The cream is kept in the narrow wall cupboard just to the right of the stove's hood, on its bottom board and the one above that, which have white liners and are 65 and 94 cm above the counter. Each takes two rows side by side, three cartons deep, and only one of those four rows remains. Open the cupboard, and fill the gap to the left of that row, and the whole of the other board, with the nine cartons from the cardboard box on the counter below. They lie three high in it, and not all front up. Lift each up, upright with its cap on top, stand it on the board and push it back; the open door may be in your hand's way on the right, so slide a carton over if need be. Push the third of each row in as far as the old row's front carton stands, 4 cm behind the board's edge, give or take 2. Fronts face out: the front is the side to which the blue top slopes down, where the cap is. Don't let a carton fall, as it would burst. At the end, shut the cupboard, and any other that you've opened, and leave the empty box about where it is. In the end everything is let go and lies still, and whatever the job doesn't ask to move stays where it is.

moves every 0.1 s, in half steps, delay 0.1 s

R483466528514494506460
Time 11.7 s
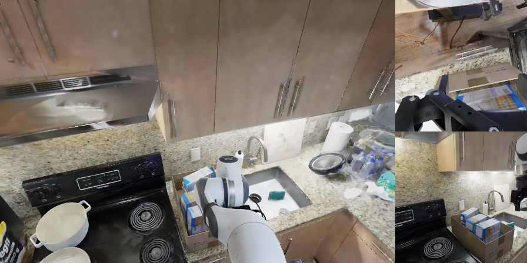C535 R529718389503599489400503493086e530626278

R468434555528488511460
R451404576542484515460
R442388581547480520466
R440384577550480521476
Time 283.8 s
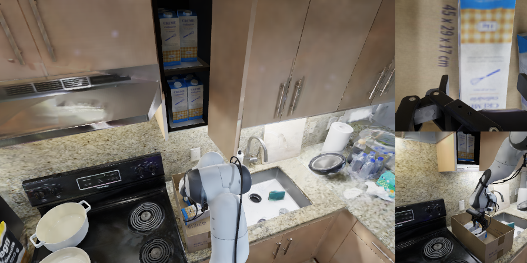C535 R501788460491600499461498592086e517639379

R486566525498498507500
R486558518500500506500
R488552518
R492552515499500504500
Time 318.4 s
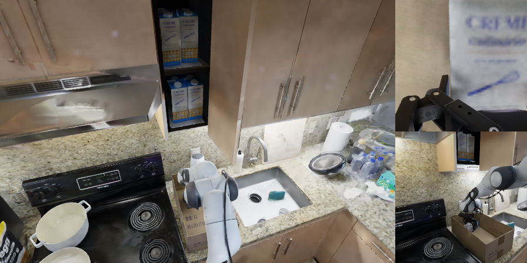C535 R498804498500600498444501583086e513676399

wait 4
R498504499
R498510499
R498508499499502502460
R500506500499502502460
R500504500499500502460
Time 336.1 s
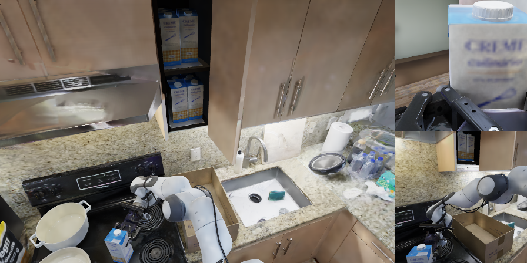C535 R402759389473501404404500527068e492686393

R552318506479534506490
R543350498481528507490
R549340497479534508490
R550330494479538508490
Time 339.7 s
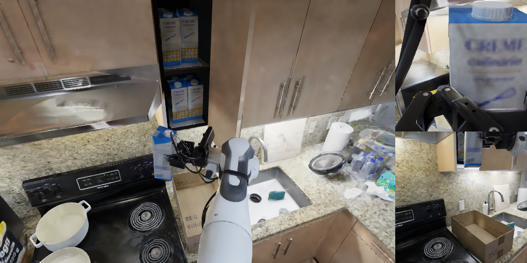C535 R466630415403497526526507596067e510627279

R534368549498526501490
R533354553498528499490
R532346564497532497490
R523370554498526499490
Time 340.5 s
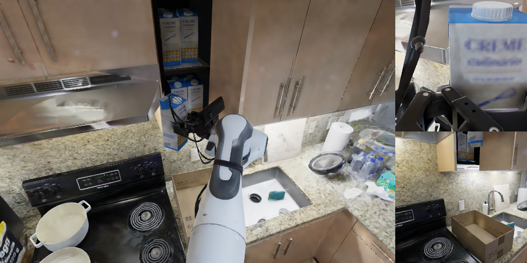C535 R476602430415502552553503585067e505627282

R529350581499530502490e474474570
R525372568499524502490e476478563
R529356575501528504490
R535346582501534504490
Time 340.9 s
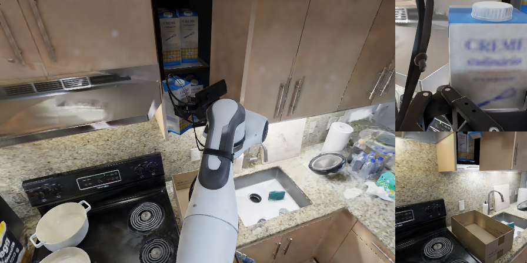C535 R480590438422503562562501578067e503626287

R527368567501528504490
R530354571501532504490
R536344571504540505490
R531366558504532507490
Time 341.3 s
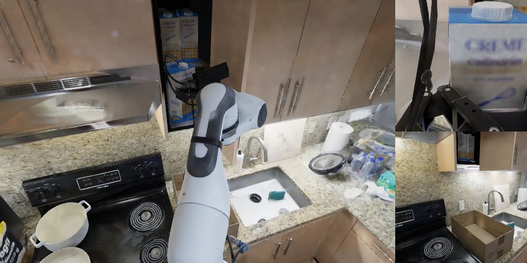C535 R484577447433505574575499567067e500624294

R533354559506536507490
R536354556506542507490
R546346560507552509490
R550340559509556510490e479488589
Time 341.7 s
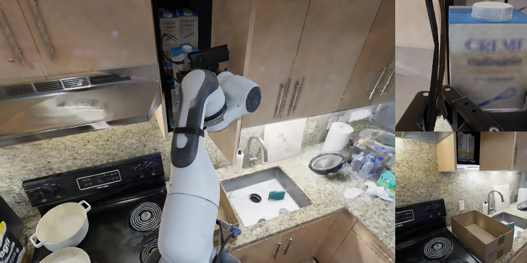C535 R489564454450506586586497550067e496623301

R551340556511556511490e480490599
R538368541511540511490
R547366543511538511490
R560362545514544513490
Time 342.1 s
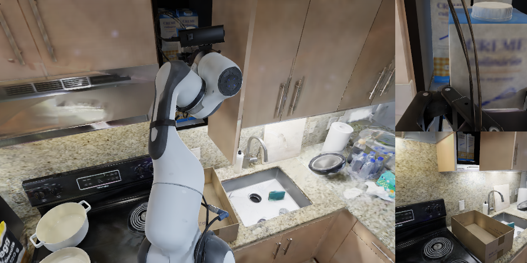C535 R493552461472505596596497529067e492623311

R554376537514536513490
R540396524513522511490
R523418508513510511490
R518428499513504509490
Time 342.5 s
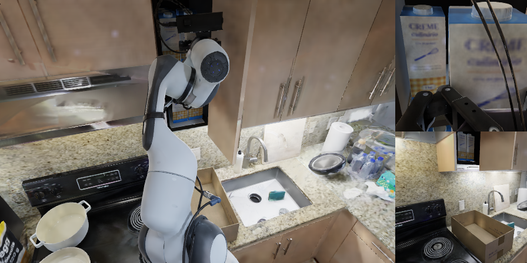C535 R498545466485504599599497515067e490623319

R515432496513502509490
R518436497513504509490
R513442496512502507490
R505454495509502504490
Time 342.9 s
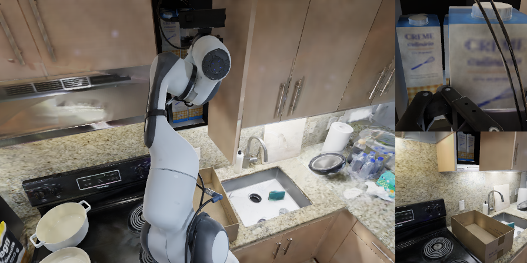C535 R501541466487501599599500513067e491622320

R492468494506500500490
R486482494
R486494496
R493502498
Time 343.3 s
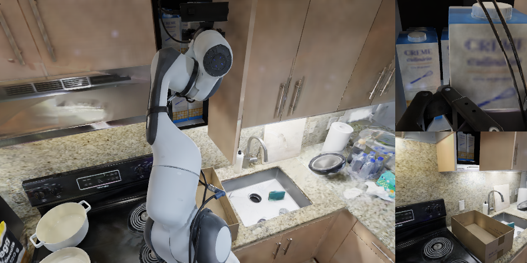C535 R500536466486498599599500514067e492622322

R500506500
R506508500
R506506500
R506506500
R504506499
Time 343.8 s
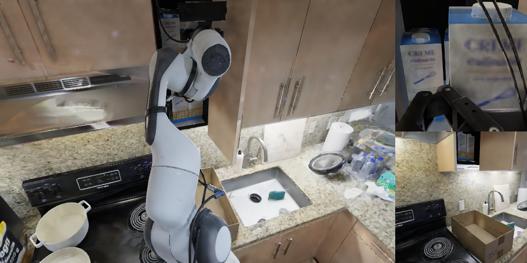C535 R500536466486498599599500514067e492622322

R504506499
R502506499
R491502527
R482498553
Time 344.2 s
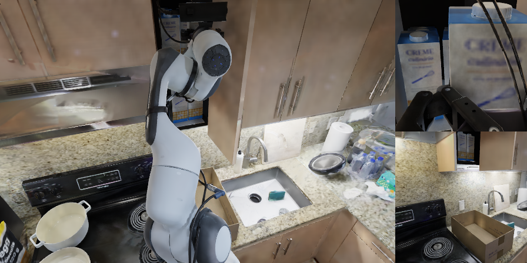C535 R500537466487498599599500513067e492622324

R473494574
R468486588
R471476589503496503490
R473466582505494503490e531510610
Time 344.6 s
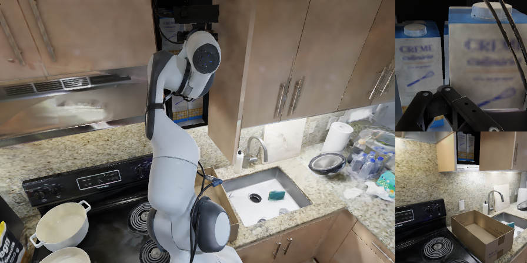C535 R496541480489500599599499511067e493623333

R478462569507494504490e528516606
R477460558507494502490
R477474536505494503490
R475484515502494501490
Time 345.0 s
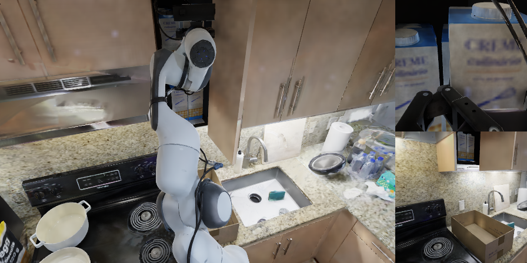C535 R495540492489498599599500511067e496624345

R477500498501494502490
R479516491501494502490e472508487
R479516491e470510488
R479526493
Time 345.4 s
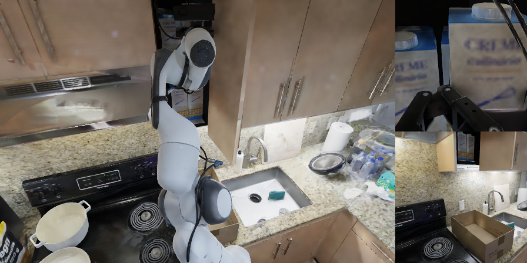C535 R494540492488497599599502512067e496625347

R479532493
R482532495
R486530494
R490528494
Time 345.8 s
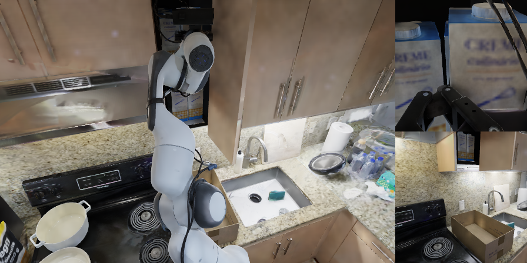C535 R493543492488497599599502512067e492626345

R492526494e475508484
R492526494e473510487
R492526494
R490522494
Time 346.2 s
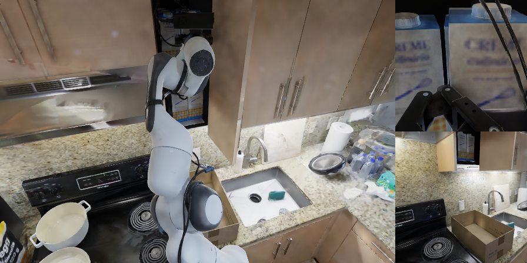C535 R493546491488497599599502512067e490626343

R490516494
R491514496
R491512496
R491512496
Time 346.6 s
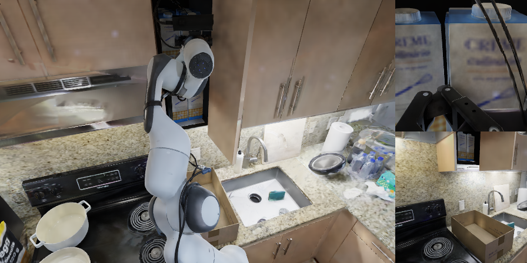C535 R493546491488496599599501512067e489627343

R493512498
R494512500
R494512502
R495512504
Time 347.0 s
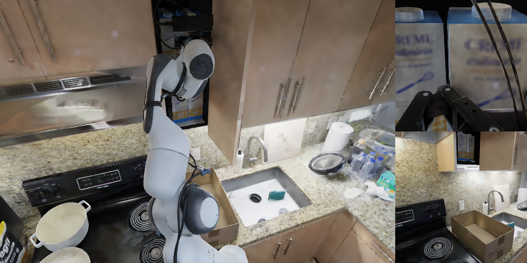C535 R493547490487496599599500513067e488627342

R495512504
R495512504
R495512504496498499514
R495512504496498499512
R499516473496498499512
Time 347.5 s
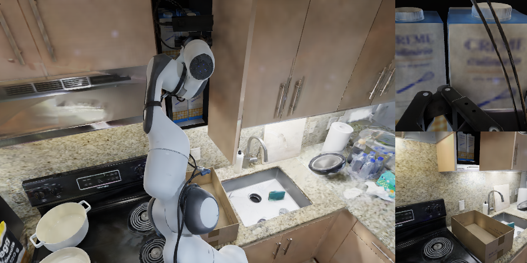C535 R492547490487496599599500513073e488627340

R507520444496500499506
R510516445
R513520436495500497500
R516528431491500498500
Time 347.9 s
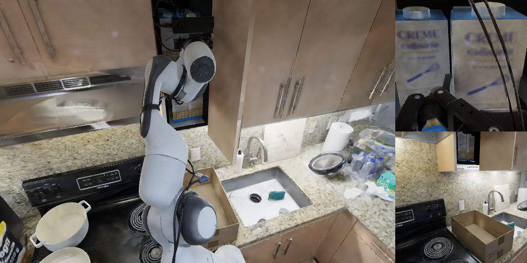C535 R492547482486497599599501514079e486626333

R516530446491502496500
R513556465491502496500
R511586487491504496500
R510596499491504496500
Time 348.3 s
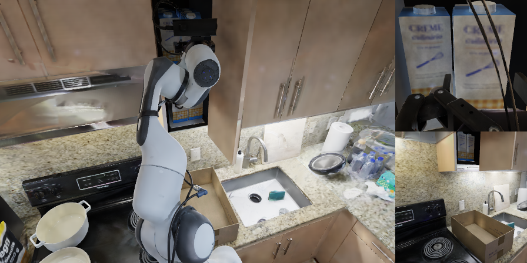C535 R493551474484500599599502516079e484627324

R510590506490506494460
R510572506492506494460
R510550512495506495460
R507532519497504497461
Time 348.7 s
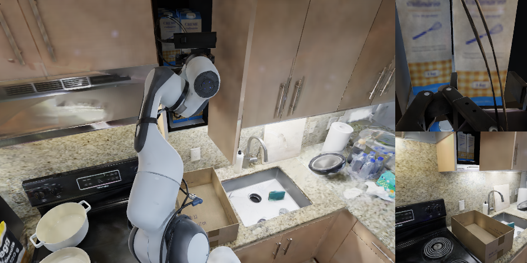C535 R493561473485505599599502515055e481628320

R506520529499504496471
R504516538499504496481
R499514556499504496490
R498510573
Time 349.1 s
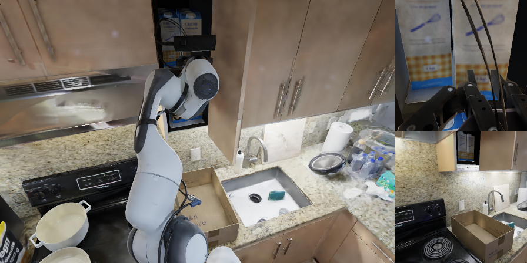C535 R493563475485506599599502515026e480629321

R496502582
R497494580
R497492571
R495494566
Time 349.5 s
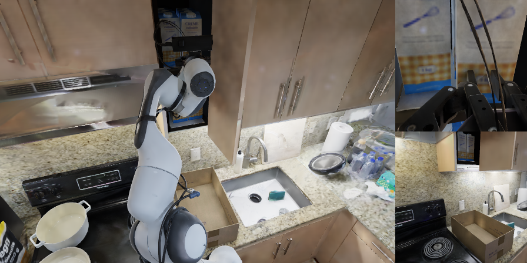C535 R492564482486506599599500514026e480629326

R497494557
R498494552
R498496552
R496496553
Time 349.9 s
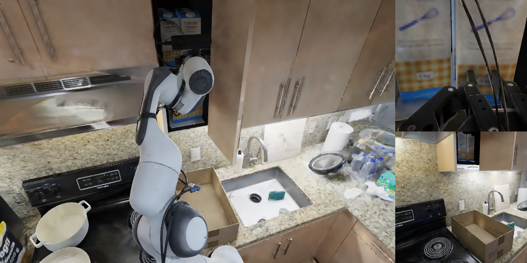C535 R491564485486506599599499514026e481629330

R496496553
R494498554
R495498549
R497498542
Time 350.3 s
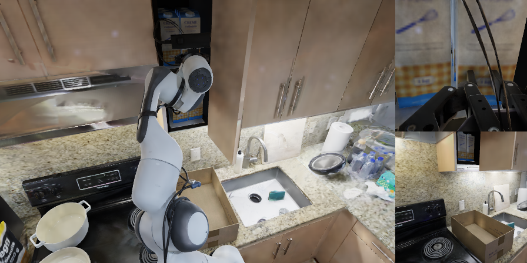C535 R491564488487506599599499514026e482629333

R500498537
R499500534
R500500531e509500531
R500500531
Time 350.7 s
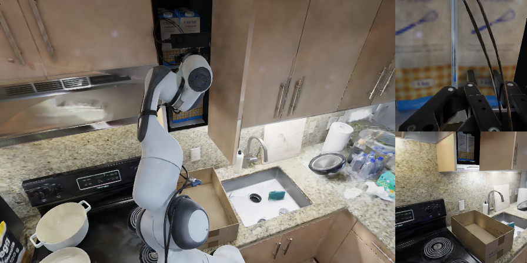C535 R491564489486506599599499514026e482629334

R500500531
R500500531
R500500531
R498500536
R497500542
R494500547
R496500545
R496500538
R497502534
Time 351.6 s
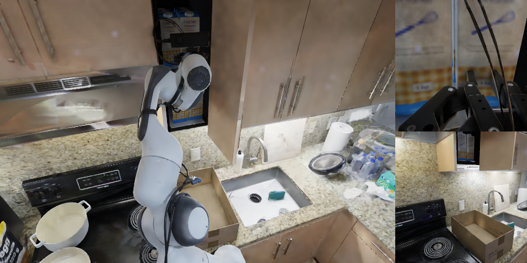C535 R490563491487505599599499513026e482629336

R498502532
R498502530
R498502530
R498502530
R498502530
R507492496494500502500
R516484460492500500500
R527472418487498497500
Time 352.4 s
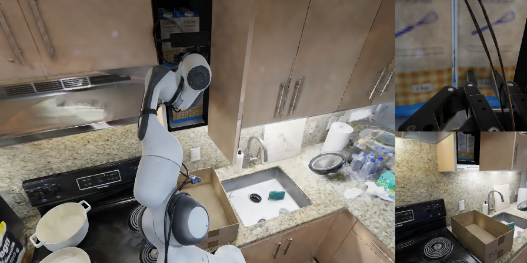C535 R490563490486506599599499514026e482629334

R536466382484500494500
R539470371481492484474
R541478372482484474474
R541490385483476463478
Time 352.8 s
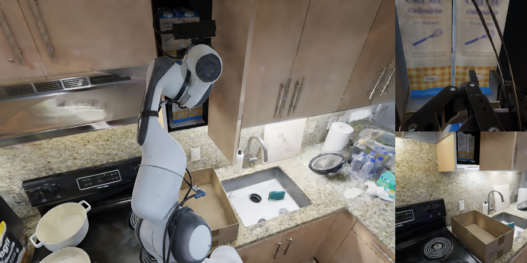C535 R495553469481513597598494520012e484626324

R541500395486474458488
R540506406490470455500
R540510414491470453500
R545518417491468453500
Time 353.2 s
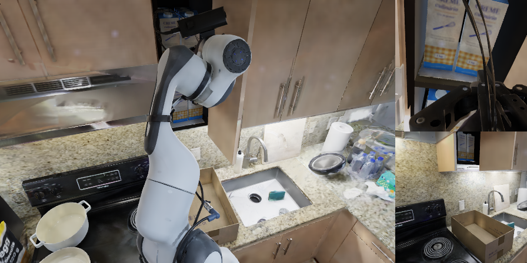C535 R500549449470520593591476535000e489624313

R552524419493470452500
R568532417495470454500
R581540417499470452500e552486456
R598556421502474456500e547490452
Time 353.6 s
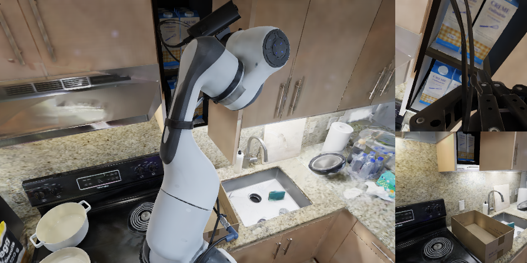C535 R508549432461527588576456548000e495622306

R606568427503474460500
R616580441504476462500
R621588450504480463500
R626588475504484468500
